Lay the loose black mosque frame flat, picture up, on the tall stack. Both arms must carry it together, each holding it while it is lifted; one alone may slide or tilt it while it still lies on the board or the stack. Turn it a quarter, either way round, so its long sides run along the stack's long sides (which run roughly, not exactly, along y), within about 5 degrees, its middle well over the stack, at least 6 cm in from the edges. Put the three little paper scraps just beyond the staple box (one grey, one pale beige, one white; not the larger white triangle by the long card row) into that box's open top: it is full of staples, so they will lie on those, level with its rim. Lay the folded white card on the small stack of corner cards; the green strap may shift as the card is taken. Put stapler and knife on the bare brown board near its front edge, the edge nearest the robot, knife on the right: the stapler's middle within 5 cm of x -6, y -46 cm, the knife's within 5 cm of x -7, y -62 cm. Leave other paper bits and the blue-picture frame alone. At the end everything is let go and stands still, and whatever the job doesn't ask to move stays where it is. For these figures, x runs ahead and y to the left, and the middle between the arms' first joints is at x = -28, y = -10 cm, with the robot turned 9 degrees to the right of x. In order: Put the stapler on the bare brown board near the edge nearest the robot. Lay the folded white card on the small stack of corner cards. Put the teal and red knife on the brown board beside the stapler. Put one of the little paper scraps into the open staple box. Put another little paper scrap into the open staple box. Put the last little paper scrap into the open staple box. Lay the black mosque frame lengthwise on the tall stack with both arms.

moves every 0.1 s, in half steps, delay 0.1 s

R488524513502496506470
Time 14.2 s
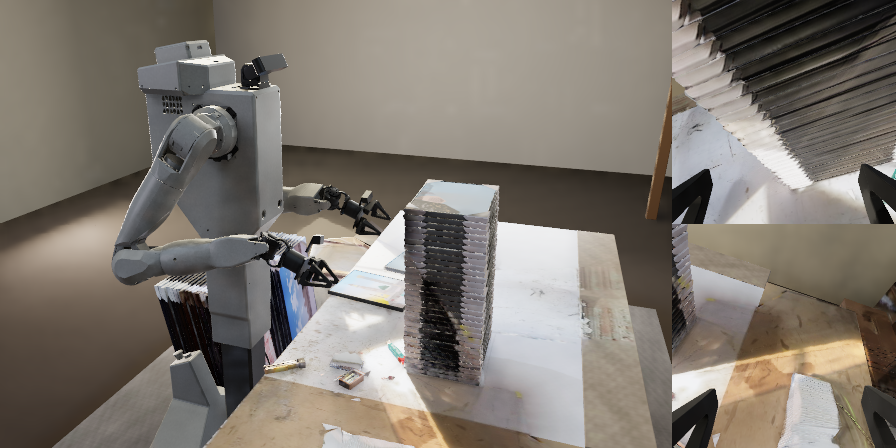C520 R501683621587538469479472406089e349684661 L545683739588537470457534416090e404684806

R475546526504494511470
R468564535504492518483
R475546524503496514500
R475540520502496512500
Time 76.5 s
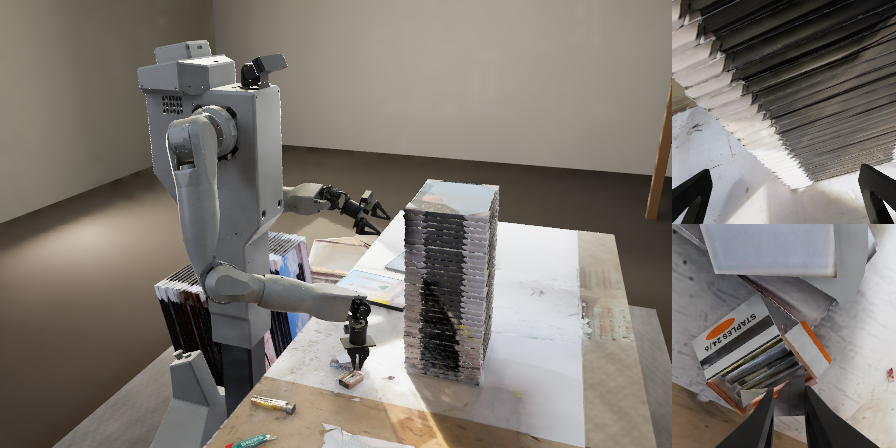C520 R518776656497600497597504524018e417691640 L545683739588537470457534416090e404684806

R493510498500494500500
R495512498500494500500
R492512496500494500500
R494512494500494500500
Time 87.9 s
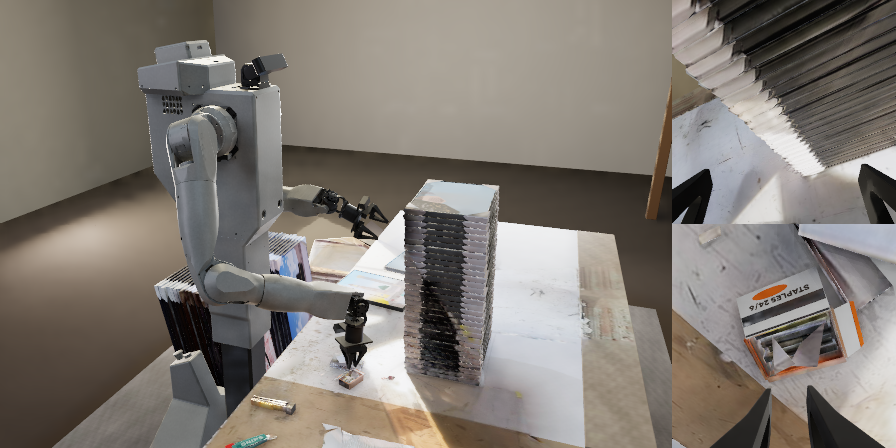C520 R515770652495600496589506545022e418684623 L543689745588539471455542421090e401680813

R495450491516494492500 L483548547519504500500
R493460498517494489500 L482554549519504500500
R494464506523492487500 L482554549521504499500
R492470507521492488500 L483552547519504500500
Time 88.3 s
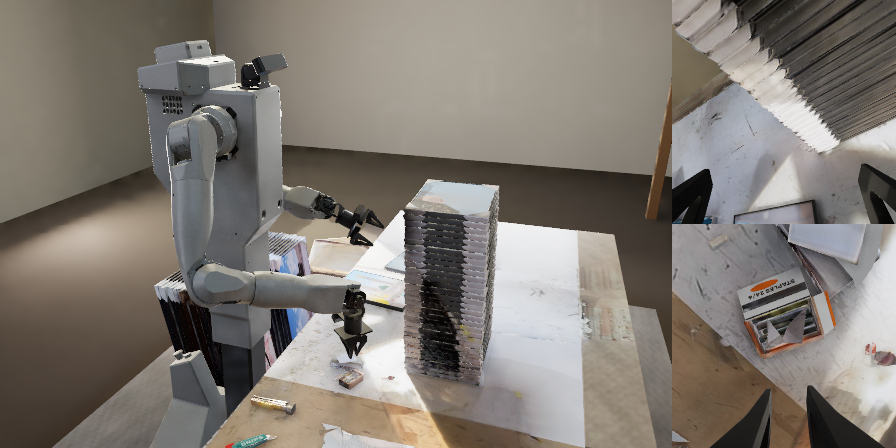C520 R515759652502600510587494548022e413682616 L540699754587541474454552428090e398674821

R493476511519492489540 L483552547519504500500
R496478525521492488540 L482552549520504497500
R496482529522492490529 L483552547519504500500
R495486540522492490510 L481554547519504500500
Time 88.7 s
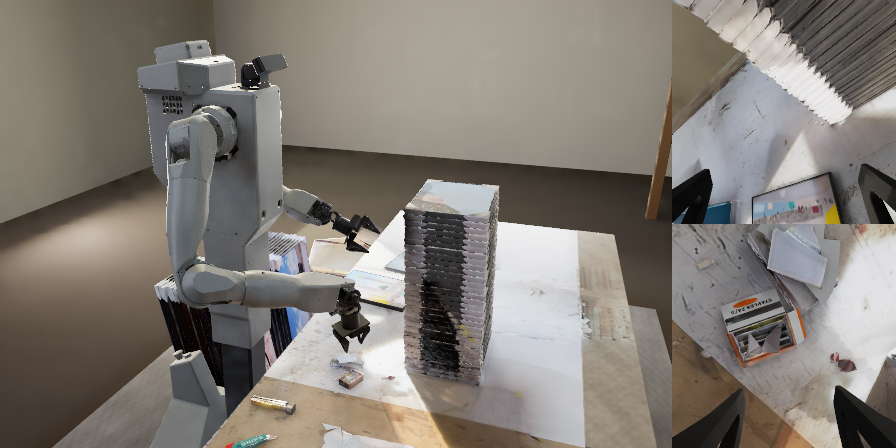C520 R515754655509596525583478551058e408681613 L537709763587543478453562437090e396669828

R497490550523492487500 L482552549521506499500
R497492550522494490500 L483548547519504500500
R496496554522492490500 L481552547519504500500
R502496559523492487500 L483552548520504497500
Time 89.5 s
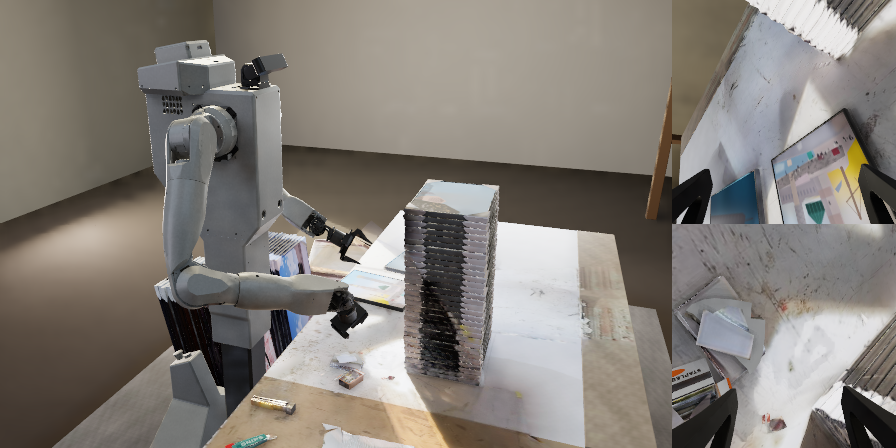C520 R517750675521581555571449548064e403683616 L531728781588546485452577458090e394661836

R499500556522492490500 L480552544519504500500e495494504
R500500559523492487500 L480552545518504498500
R500502553522492490500 L481552543517504500500
R496502559522492490500 L480554544518504502500
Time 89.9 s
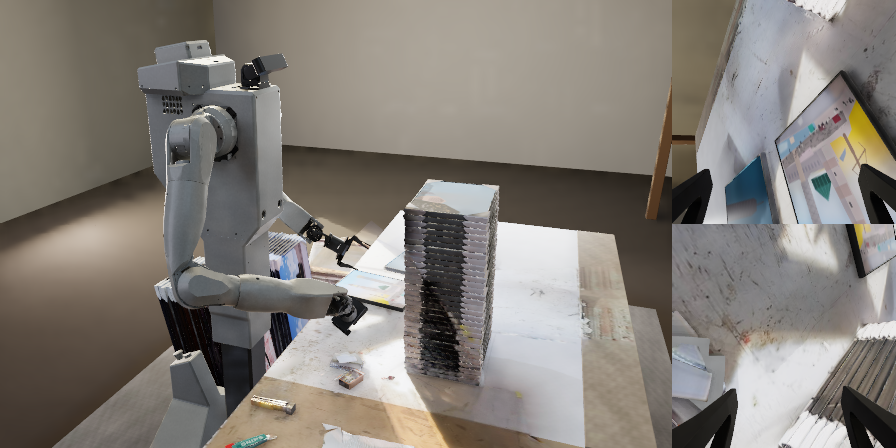C520 R518748686525569568564435542064e403685620 L527738790588547489452582470090e394659838

R496500561524492489500 L483550548521506499500
R497500556522492490500e515502505 L484546544518506498500
R498502558522492490500e522500501 L482552545519504500500
R502500552519490489500 L483550542518504498500
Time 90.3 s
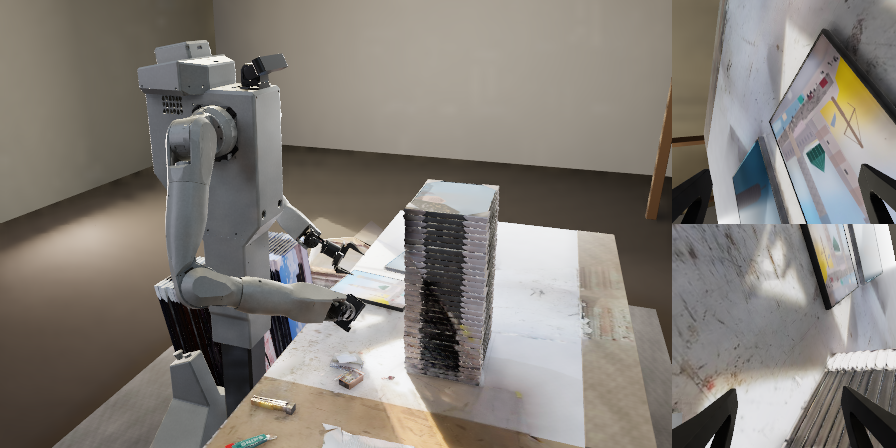C520 R516748698525554580556424533064e404686623 L524747799588547492452586482090e395659839

R513494536517494488500 L485548541516504498500
R508496527510496492500 L493528528510502498500
R502496529511496494500e525492487 L499518520508502499500
R499498528511496496500e529488479 L497516516508504499500
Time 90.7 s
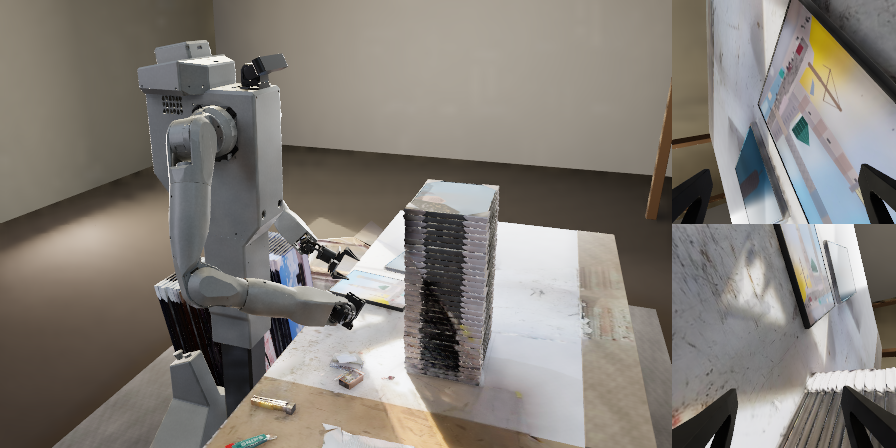C520 R518747706525543587549417527064e407687625 L520756806588548495452587491090e396659839

R504502516507496495500 L496522518508504499500
R516496503506500494500 L496520518508502499500
R506500511505498496500e523490487 L498516511
R502500516506498498500e526488482 L499510509504502499500
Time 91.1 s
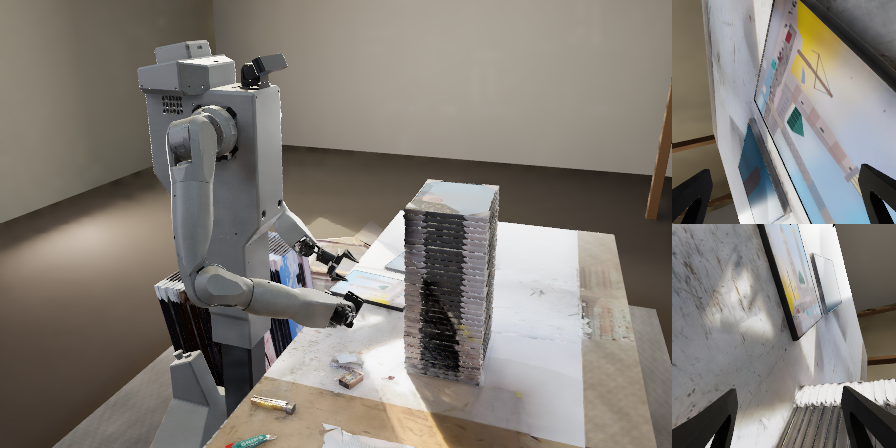C520 R518747709525537590546414522064e411685623 L519759809588548496452588497090e397659840

R504500511503498497500 L500508511504502499500
R515496499502500495500 L497510510504502501500
R506500504503500497500 L497512510504502499500
R501502508e521488482 L500508506
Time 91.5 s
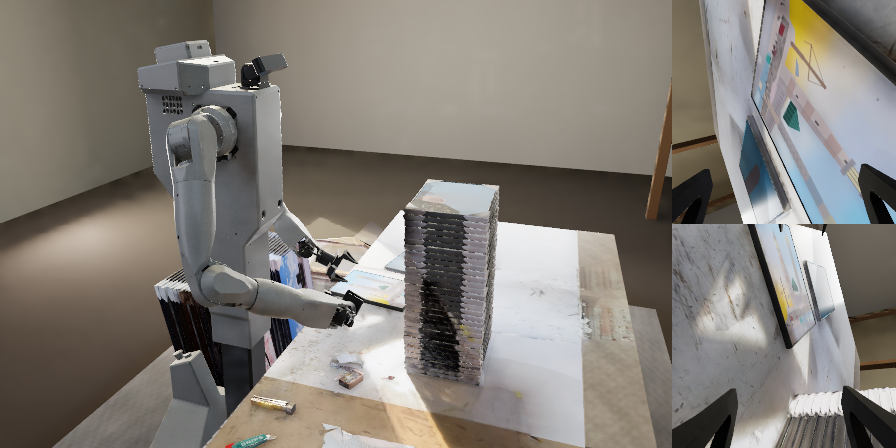C520 R518747712524533591544413520064e414684622 L519761811588548497452588499090e398659840

R499500509e521486482 L501504502
R505500496
R514494484
R505500492
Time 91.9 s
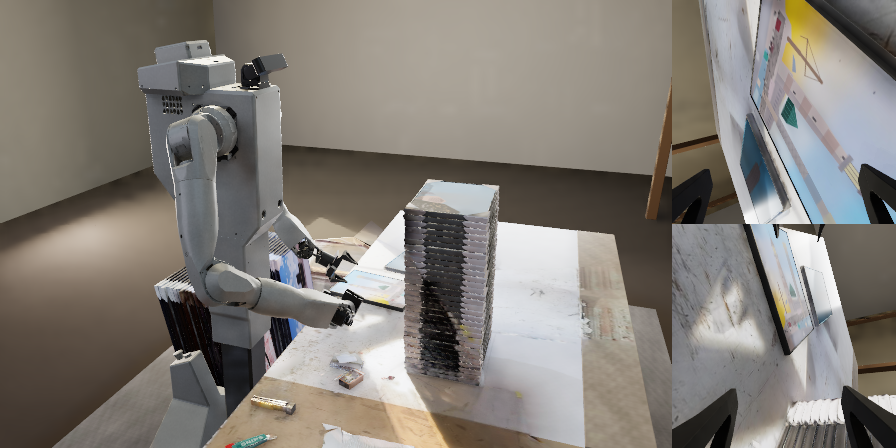C520 R518747714524532592544412519064e416683620 L519762812588547497453588500090e398660839

R498504501
R495504504
hold
hold
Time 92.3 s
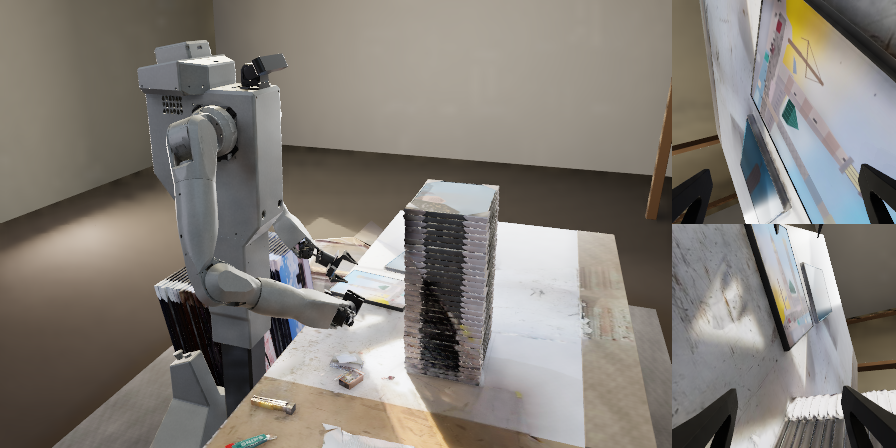C520 R518747713524532592544412519064e416683620 L519762812588547497453588500090e398660839

hold
L499514504
L498530507
L499538509
L501536508
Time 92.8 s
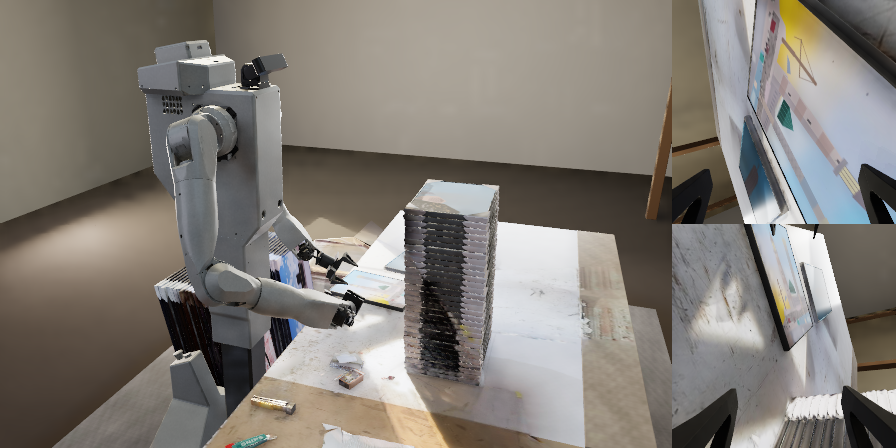C520 R518747713524532592544412519064e416683620 L519765813588547496453588501090e399661839

L493528505
L487520505
L482516502
L480518503
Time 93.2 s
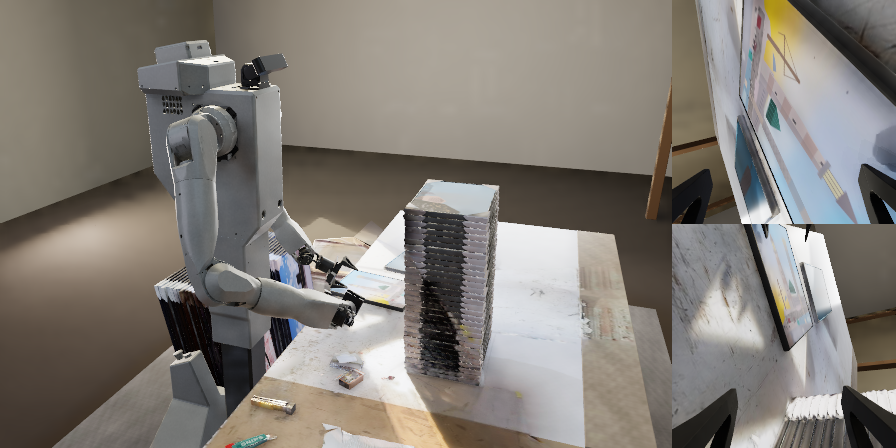C520 R518747713524532592544412519064e416683620 L518770814589546497454589501090e400664837

L477520502
L480518503
L478520504
L474524505
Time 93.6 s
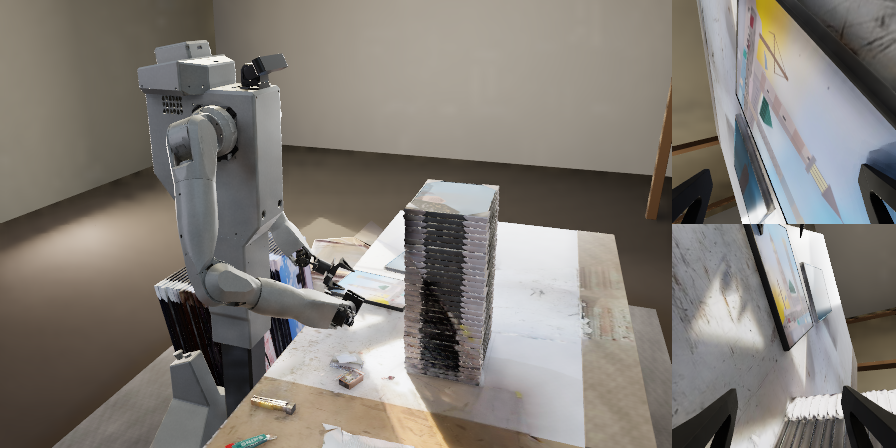C520 R518747713524532592544412519064e416683620 L516771814589545496455589501089e399664836

L452522509502498506500e487490505
L430522512501498508500e476480511
L414520516501498508500
L408520522502498510500
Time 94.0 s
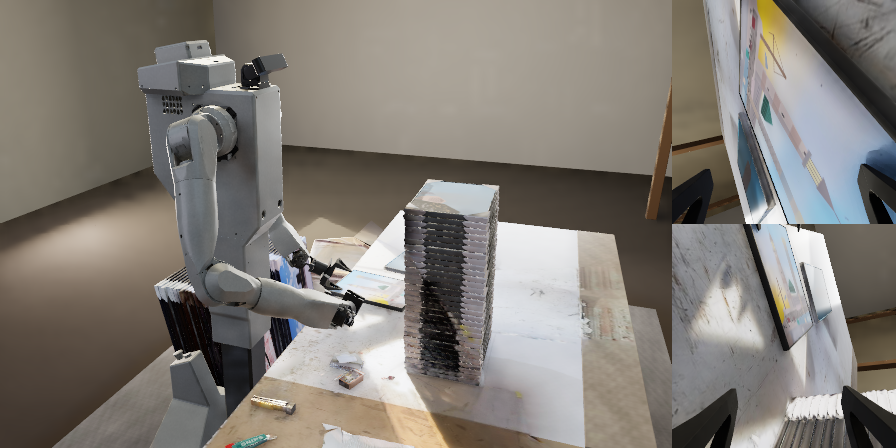C520 R518747713524532592544412519064e416683620 L511771814590543496458591501089e397663836

L411520519501498508500
L412520517501498508500
L431492514501498508500
L448466510502498510500e475444537
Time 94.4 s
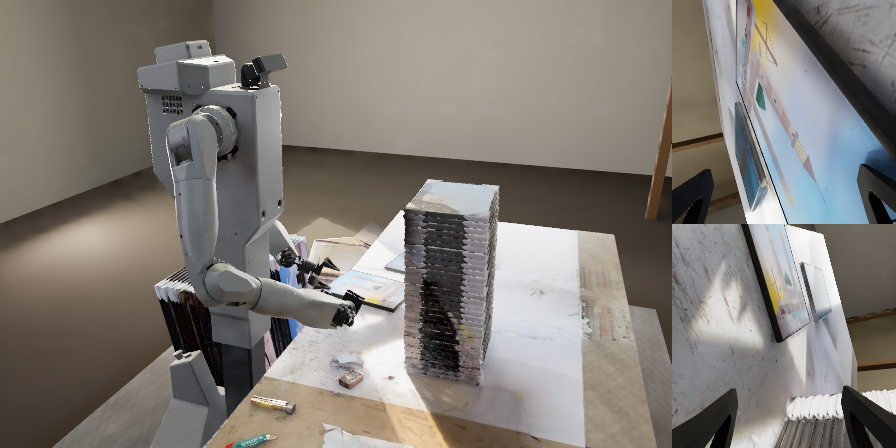C520 R518747713524532592544412519064e416683620 L499771817590543496457590501088e391658837

L447454500501494502500e467448527
L448454491502494495500
L433478486502488493500
L424496477499486492500
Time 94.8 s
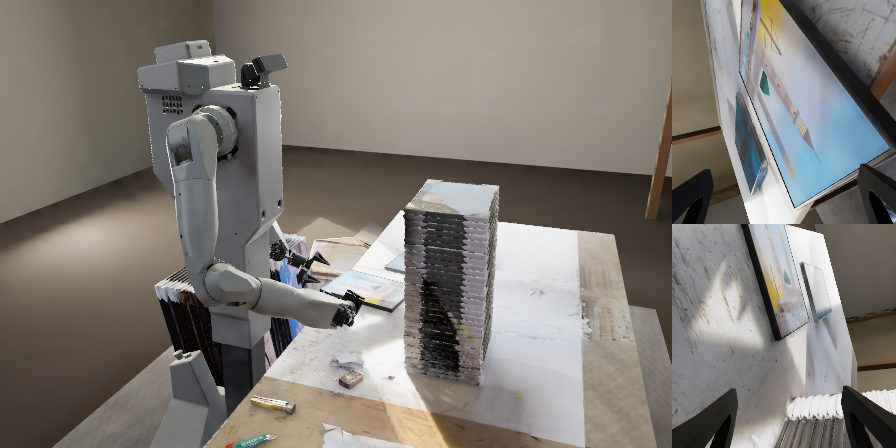C520 R518747713524532592544412519064e416683620 L489764816590543500457590500088e384650840

L424508477500486494500
L444528486501486496487
L471538498501486496487
L485540501501488496493
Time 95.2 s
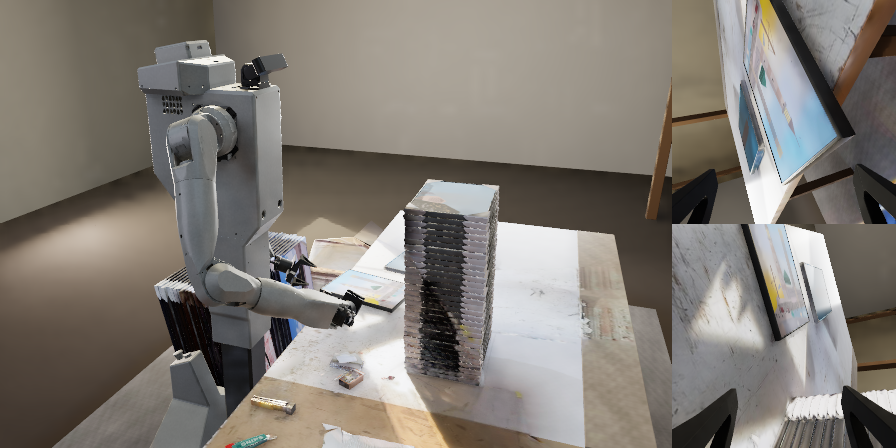C520 R518747713524532592544412519064e416683620 L475766812592539507461592497079e376651832

L501518497501494496500
L502518499499496498500
L499520503499496498500
L497522503e491522463
